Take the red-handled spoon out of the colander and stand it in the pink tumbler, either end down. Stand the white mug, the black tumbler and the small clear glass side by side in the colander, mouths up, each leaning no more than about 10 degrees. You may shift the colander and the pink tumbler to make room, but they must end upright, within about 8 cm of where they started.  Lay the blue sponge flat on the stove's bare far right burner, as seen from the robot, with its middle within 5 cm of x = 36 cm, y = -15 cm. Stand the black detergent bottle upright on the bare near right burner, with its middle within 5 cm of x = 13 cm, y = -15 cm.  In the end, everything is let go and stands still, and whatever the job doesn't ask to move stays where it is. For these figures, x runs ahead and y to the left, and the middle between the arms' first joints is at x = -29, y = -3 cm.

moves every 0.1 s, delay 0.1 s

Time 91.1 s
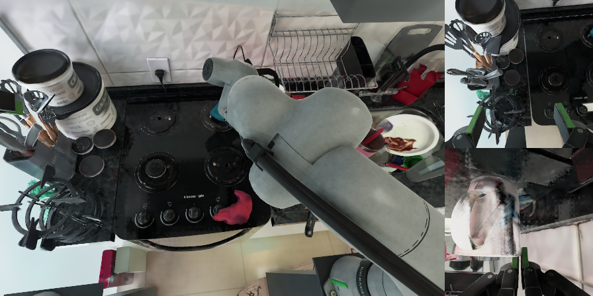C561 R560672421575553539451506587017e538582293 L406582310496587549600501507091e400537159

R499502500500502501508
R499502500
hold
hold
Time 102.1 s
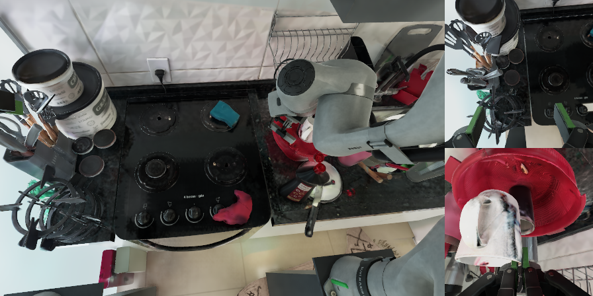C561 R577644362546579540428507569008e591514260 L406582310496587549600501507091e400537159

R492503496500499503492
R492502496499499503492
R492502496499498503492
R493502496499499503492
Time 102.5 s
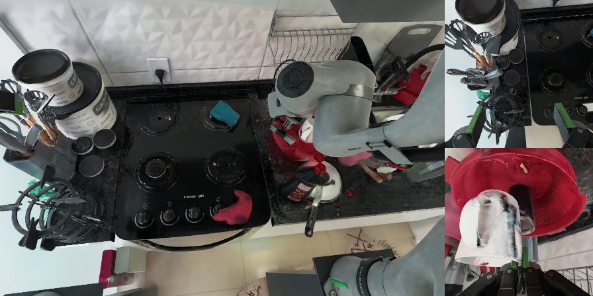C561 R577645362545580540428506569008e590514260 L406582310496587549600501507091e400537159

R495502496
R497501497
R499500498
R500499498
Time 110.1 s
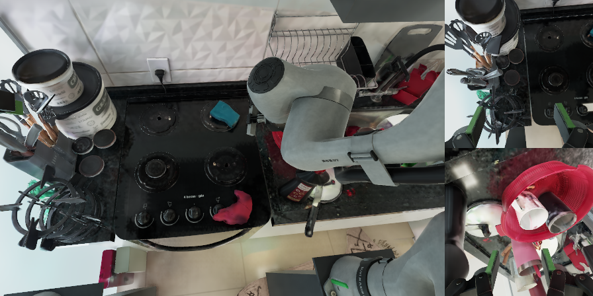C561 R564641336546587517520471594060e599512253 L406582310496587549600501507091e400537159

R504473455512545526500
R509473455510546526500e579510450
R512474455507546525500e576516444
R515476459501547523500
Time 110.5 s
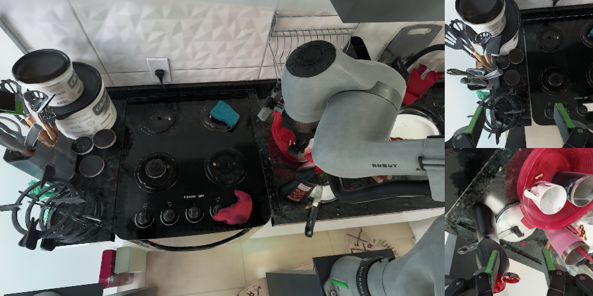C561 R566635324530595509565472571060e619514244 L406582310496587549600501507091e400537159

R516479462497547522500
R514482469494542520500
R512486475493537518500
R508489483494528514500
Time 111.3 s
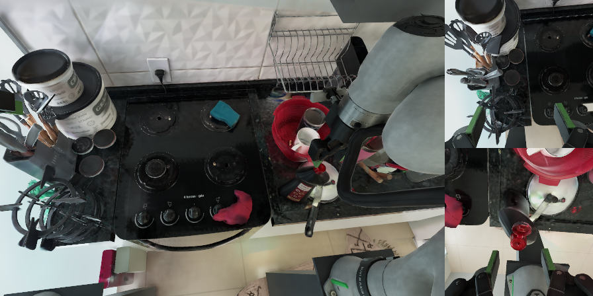C561 R573629310504599490597499525060e639522228 L406582310496587549600501507091e400537159

R501496502499505501500
R501496503500504501500
R501496503500504501500
R501496504500503501500
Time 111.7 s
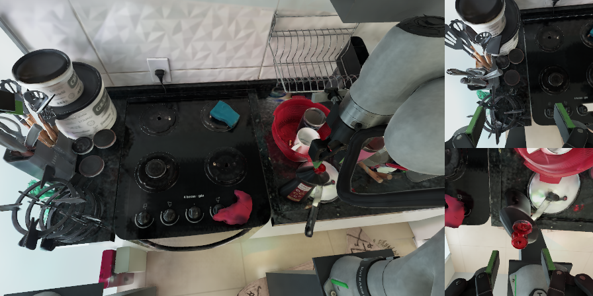C561 R573629310503599490597500523060e639522227 L406582310496587549600501507091e400537159

R500496503
R500496503
R500497503
R500498502
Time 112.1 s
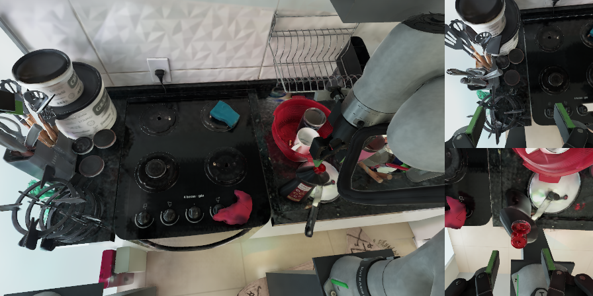C561 R573628311501599490598501521060e639522227 L406582310496587549600501507091e400537159

hold
hold
hold
hold
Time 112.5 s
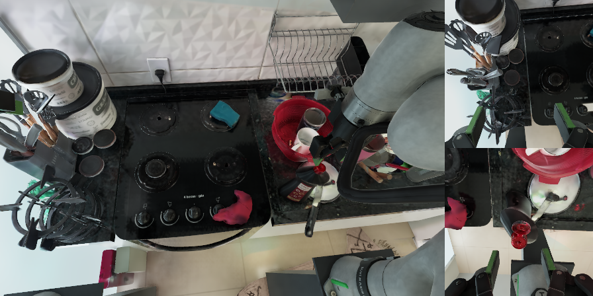C561 R573628311501600490598501521060e639522226 L406582310496587549600501507091e400537159

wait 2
R500506499500504499500
R500512499500508500500
R499522497500512500500
R498530497500514500500
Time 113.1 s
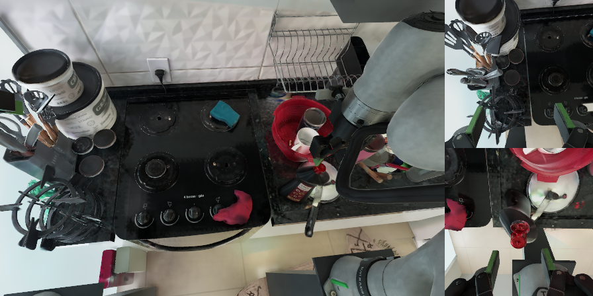C561 R573629311502599490599500516060e638522227 L406582310496587549600501507091e400537159

R497533497501511500500
R497532498501507501500
R497528500501504501500
R497523501
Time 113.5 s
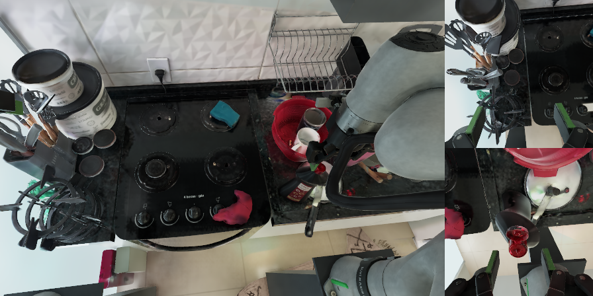C561 R573636309502599489600498506060e635519228 L406582310496587549600501507091e400537159

R498517502
R498512502
R497509502
R497507502502500502500
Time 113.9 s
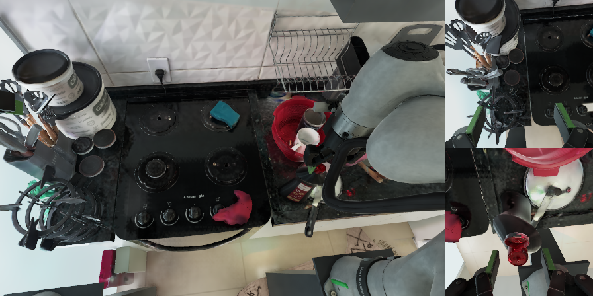C561 R573639309503599488600498506060e633518230 L406582310496587549600501507091e400537159

R497507502502500503460
R497507502502500503460
R498506501501500502460
R499504500501500501460
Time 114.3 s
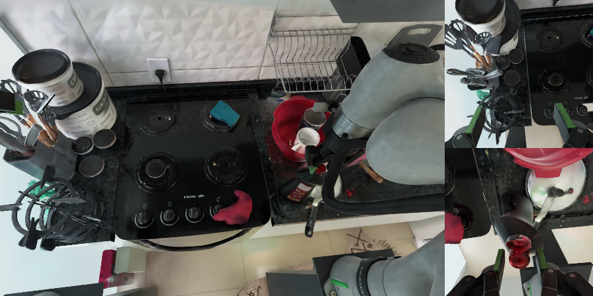C561 R573640309500599489600500505035e633518230 L406582310496587549600501507091e400537159

R500502501501499500464
R500501501501499500472
R500501501500499499473
R501501500500499499473
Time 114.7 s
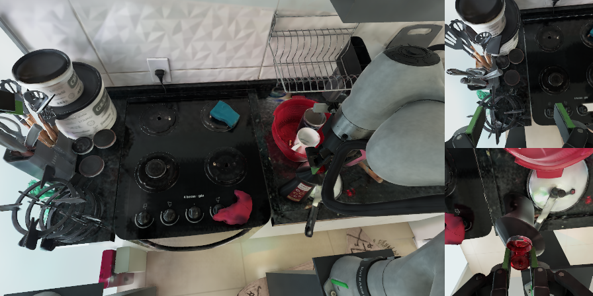C561 R572640309500599490600500505026e633519230 L406582310496587549600501507091e400537159

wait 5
R501496499
R501491499
R501481499
R501472499
R501469499
R501467500
R500472501
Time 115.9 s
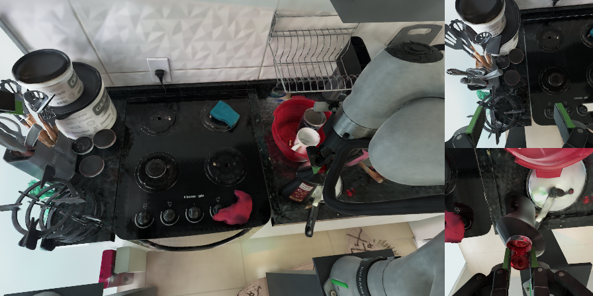C561 R573638309501599490600500506026e634519229 L406582310496587549600501507091e400537159

R500477500
R500481499
R500482499
R500483499
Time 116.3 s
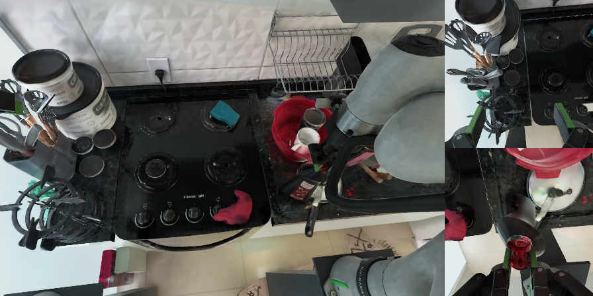C561 R573636310500599490600500506026e636520228 L406582310496587549600501507091e400537159

R500483499
R500485499
R500489498
R500495497
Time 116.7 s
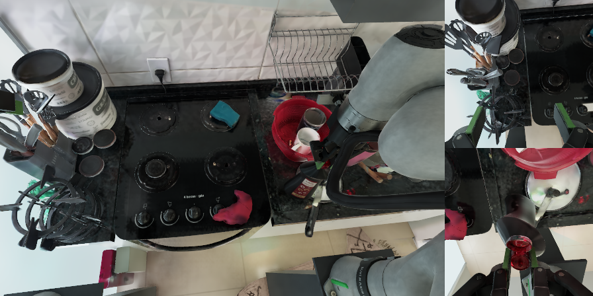C561 R573632310501600490600499506026e637521226 L406582310496587549600501507091e400537159

R500499497
R500502498
R500502500
R500502500
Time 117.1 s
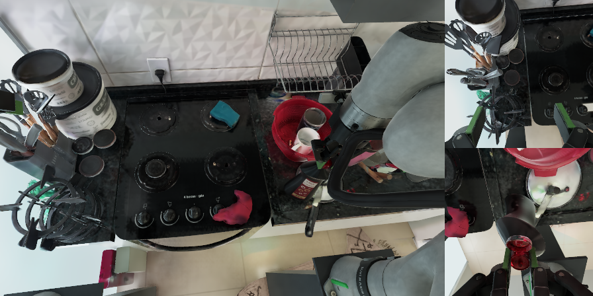C561 R572631309501599490600500505026e638521226 L406582310496587549600501507091e400537159

R501502501
R501503501
R501503501
R500503500
R500502500
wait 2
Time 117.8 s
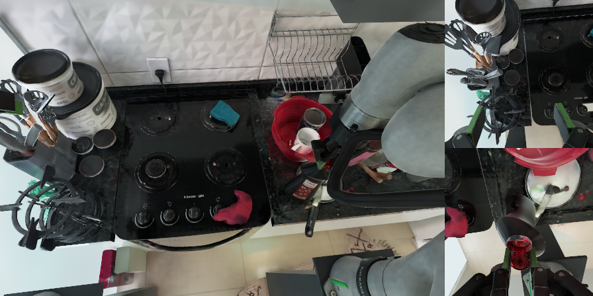C561 R573632309501599489600499505026e637521226 L406582310496587549600501507091e400537159

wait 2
R491497504503500500490
R483493507505500499490
R461486515509500497490
R443480522512499496490
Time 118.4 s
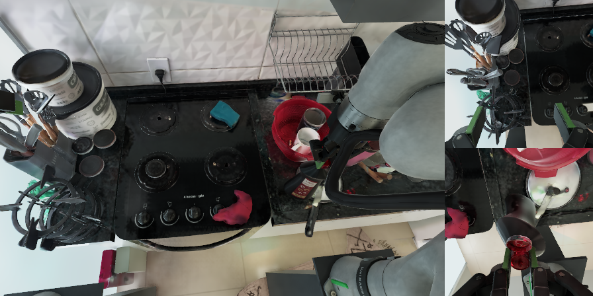C561 R571631310502600492600498506026e636520227 L406582310496587549600501507091e400537159

R425478530512499494490
R415478535510499493490
R411482541504500494490
R410485546500500495490
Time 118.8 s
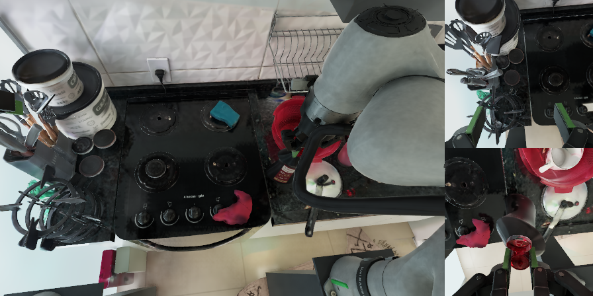C561 R551623315505600503600494507026e626516234 L406582310496587549600501507091e400537159

R413494553494501499490
R416500557490502501490
R434516552489501503490
R452528546490500503490
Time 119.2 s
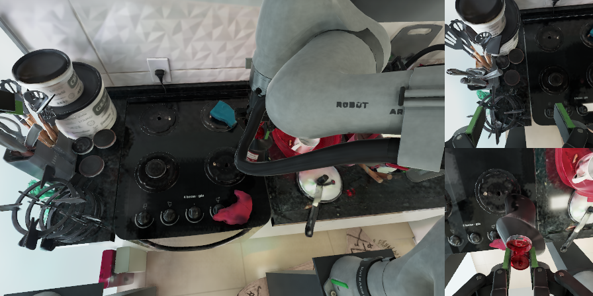C561 R523621327501600496600499504026e601512249 L406582310496587549600501507091e400537159

R474531533493499501490
R487528522497498500490
R494520515
R497513510
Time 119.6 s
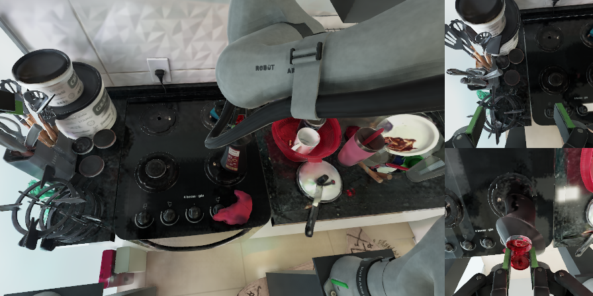C561 R516631334501599489600499504026e585514257 L406582310496587549600501507091e400537159

R498508507
R499506507
R500503506
R500502506
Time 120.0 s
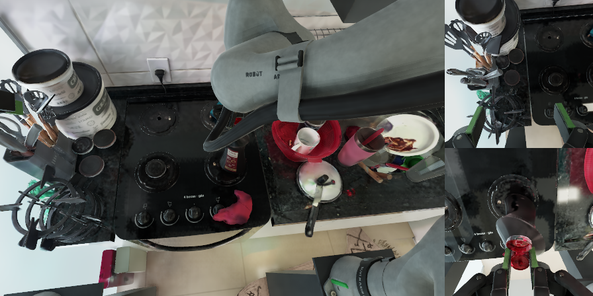C561 R516634334501599489600499505026e582515258 L406582310496587549600501507091e400537159

R501501505
R501501505
R501501505
R501501505
R501501504
R501501503
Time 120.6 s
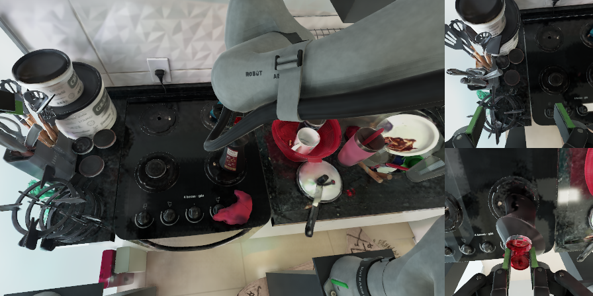C561 R516634335501599490600500505026e582515258 L406582310496587549600501507091e400537159

hold
hold
hold
hold
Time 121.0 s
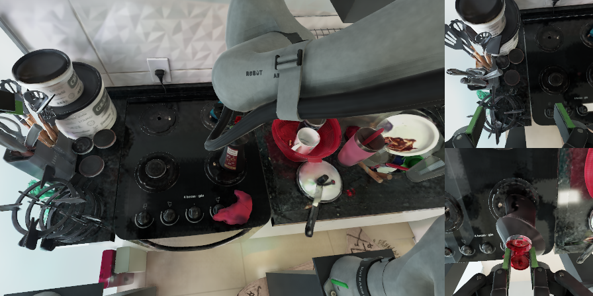C561 R516634336501599490600500506026e582515258 L406582310496587549600501507091e400537159

R500501499500500500529
R500501499500500500529
R500501499500500500529
R501501499499500500520
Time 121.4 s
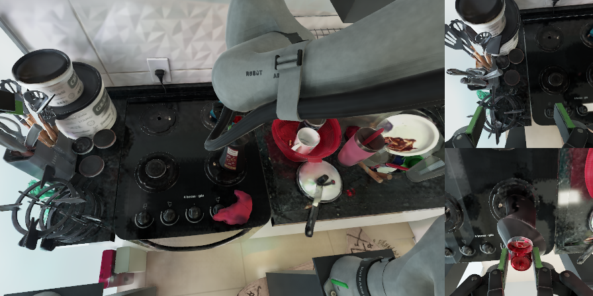C561 R516634336500600490600500506045e582515258 L406582310496587549600501507091e400537159

R501501498499501500510
R501501498
R501501499
R502501499
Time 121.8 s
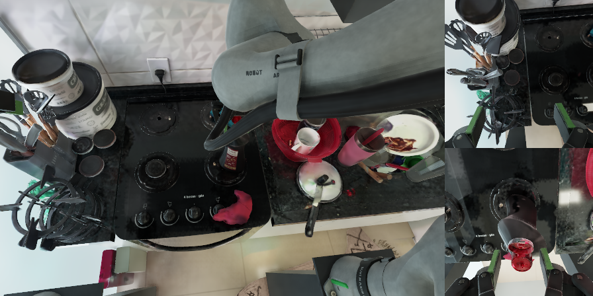C561 R516634335500599490600501505055e583514258 L406582310496587549600501507091e400537159

R502501499
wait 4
R501493495
R501488490
R503478479501501499470
R504469469503503500470
R522466456508510500474
R540467447513516502484
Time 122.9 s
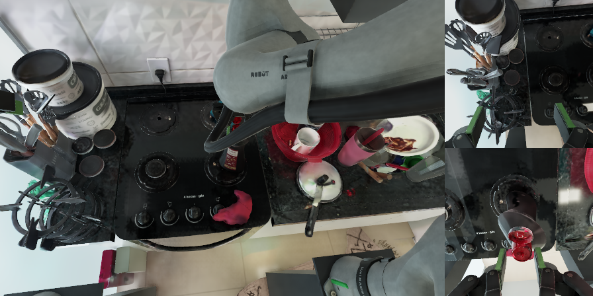C561 R516631332500600491600500503036e587514256 L406582310496587549600501507091e400537159

R564474448514522504495
R579480452514525506500
R590485465509527507500
R593489476505527507500
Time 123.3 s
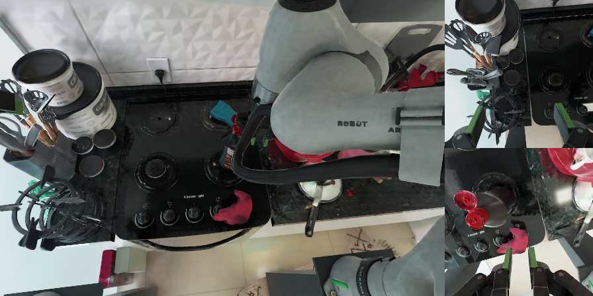C561 R536624320500600501598500479025e613513242 L406582310496587549600501507091e400537159

R593491486502527508500e569528426
R593492490499527507500e551530428
R593496493496526509500
R592499495495526511500
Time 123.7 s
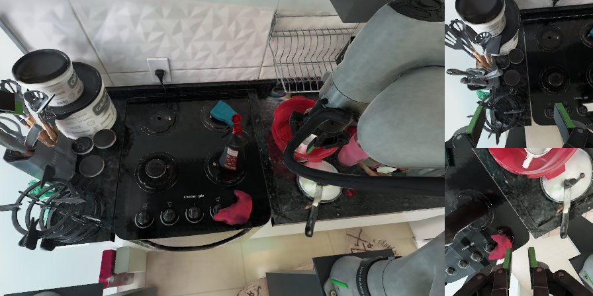C561 R564623318493600500587506452025e630518224 L406582310496587549600501507091e400537159

R591505497494524514500
R589509497494524515500
R588515498494524515500
R586520498493525515500e494505483
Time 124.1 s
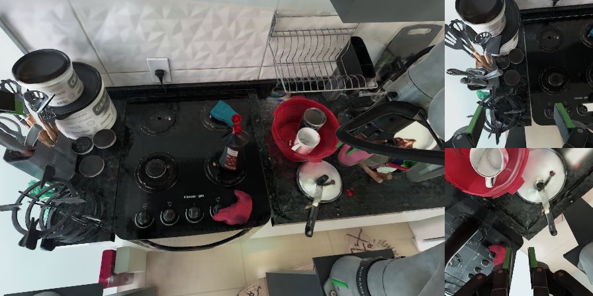C561 R591626319476597496569514429025e635524212 L406582310496587549600501507091e400537159

R585526499494526513500e489496497
R585529502494527511500
R586532507495529509500
R588535509495530507500
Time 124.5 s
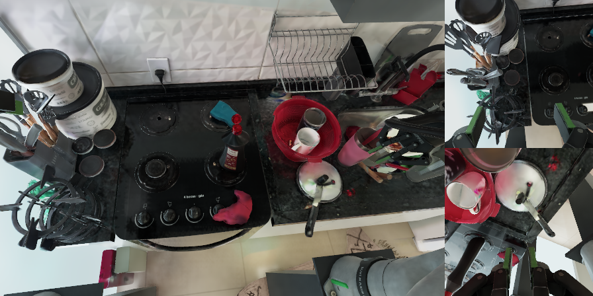C561 R615635317460592499544518412025e634525210 L406582310496587549600501507091e400537159

R590536509496531504500
R592537508496532503500
R593537507497532501500e498483556
R593536506497532500500e503487559
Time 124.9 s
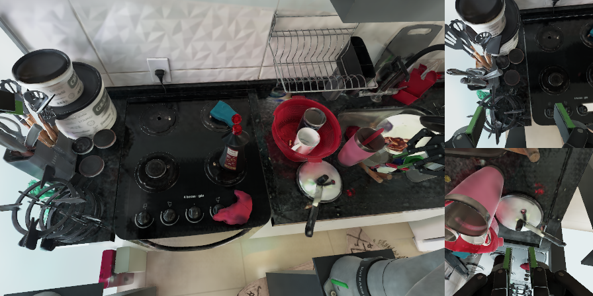C561 R639646319453587512509518402025e635522218 L406582310496587549600501507091e400537159

R595536505496533498500
R596535504495533497500
R595531505495532497500
R593528506495532498500
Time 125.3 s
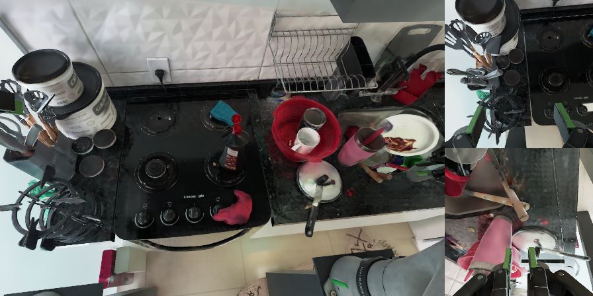C561 R662656318457587523479515403025e639522229 L406582310496587549600501507091e400537159

R582522509496529501500
R571518512498526503500
R552514513500519504500
R540511513500514503500
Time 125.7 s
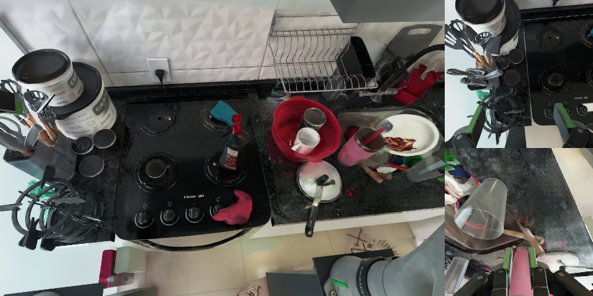C561 R686663317465588531451510414025e648527233 L406582310496587549600501507091e400537159

R526507512500509502500
R518504511500505500500
R513501509
R511500508
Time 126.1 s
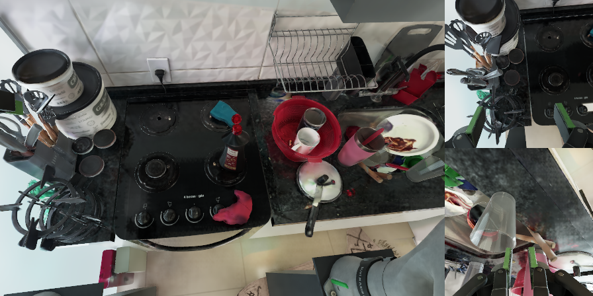C561 R690665319464587534445509417025e652530232 L406582310496587549600501507091e400537159

R511500507
R511500506
R509500506
R506501504
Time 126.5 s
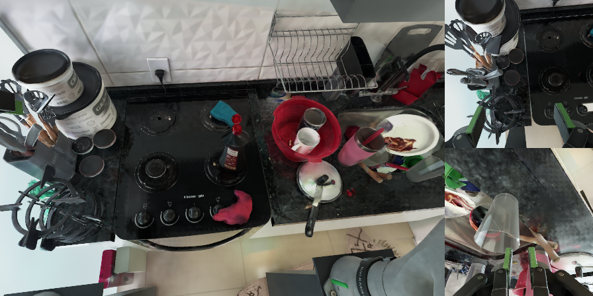C561 R691665320465588533445509417025e653531232 L406582310496587549600501507091e400537159

R503501502
hold
hold
hold
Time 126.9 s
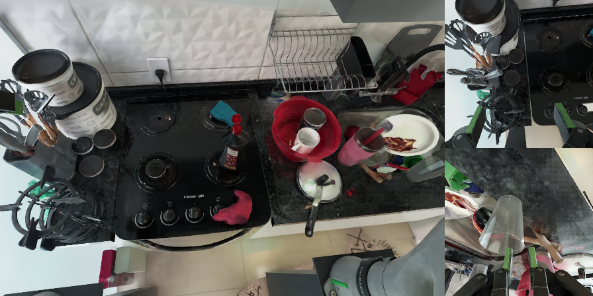C561 R692665321466588534444510418025e654532232 L406582310496587549600501507091e400537159

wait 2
R496506502
R492513504
R488522507
R484528508
R485526508
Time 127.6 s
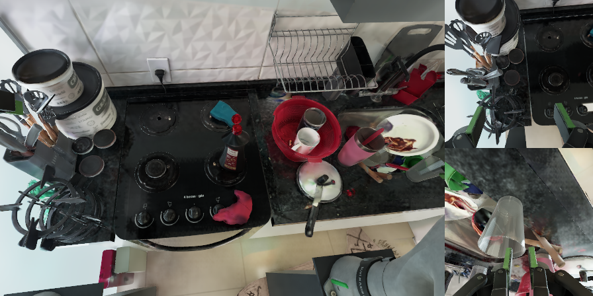C561 R691669322466588533444510417025e656533233 L406582310496587549600501507091e400537159

R487522506
R492513503
R496507501
R498503499
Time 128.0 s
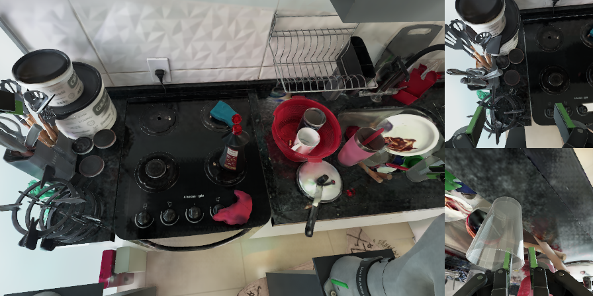C561 R688675324465587534445510417025e659537235 L406582310496587549600501507091e400537159

R499501498
R499500498
R499500498
R498500498499500500474
R498500498499500500474
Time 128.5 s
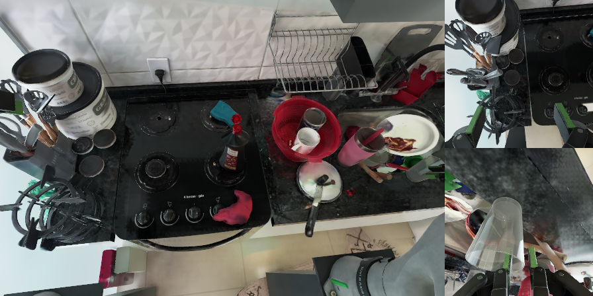C561 R688675324465587534444510418023e660537235 L406582310496587549600501507091e400537159

R498500498499500500478
R499500498500500499488
R499500498500500499493
R499500498500500500493
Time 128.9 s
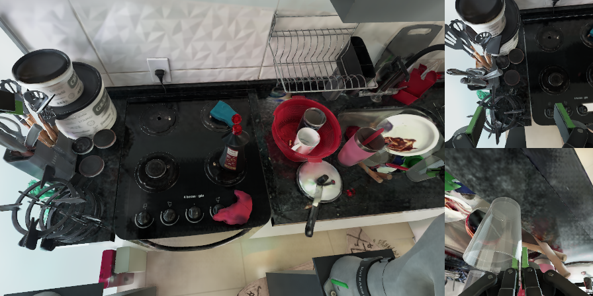C561 R688675324466588534444510418006e660537235 L406582310496587549600501507091e400537159

R499499498499500500493
R499499498
R499499498
R499499498
R499499498
R500495498
R500491499
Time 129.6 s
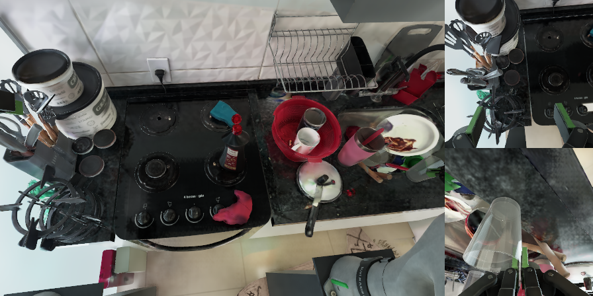C561 R687675324466588533444510418006e659536235 L406582310496587549600501507091e400537159

R501483500
R501476500
R500474501
R499475500
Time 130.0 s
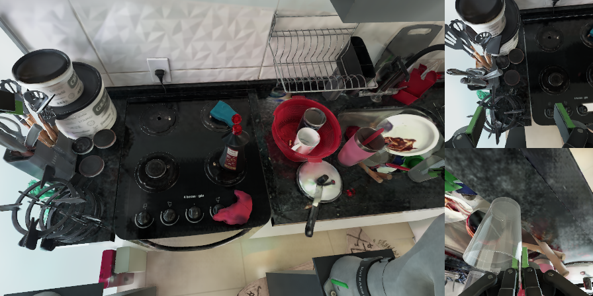C561 R688672324467589533444510417006e657535235 L406582310496587549600501507091e400537159

R498481500
R497486501
R497489502502500503493
R497491502502500503493
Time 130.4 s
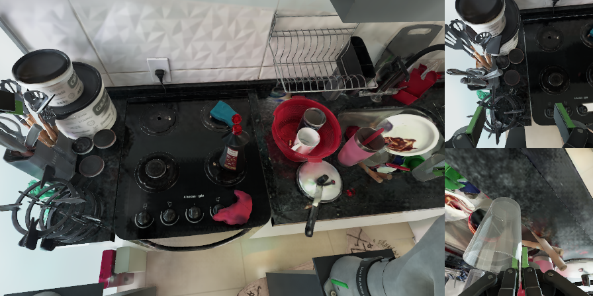C561 R688670323467589532444509417006e655532235 L406582310496587549600501507091e400537159

R498492502
R500495501
R501497501
hold
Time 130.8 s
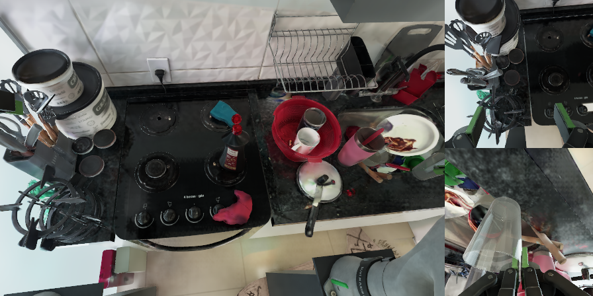C561 R687668324466588533443509418006e654532234 L406582310496587549600501507091e400537159

hold
hold
hold
hold
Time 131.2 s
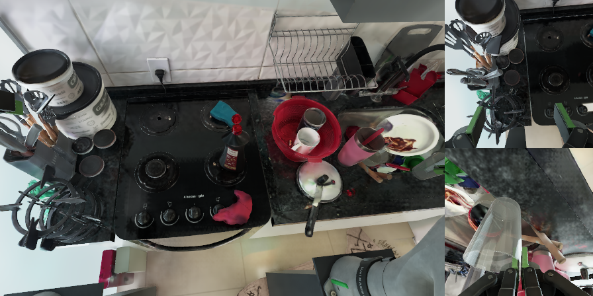C561 R687668324466588533444510418006e654532234 L406582310496587549600501507091e400537159

hold
hold
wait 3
R492496499
R484491497
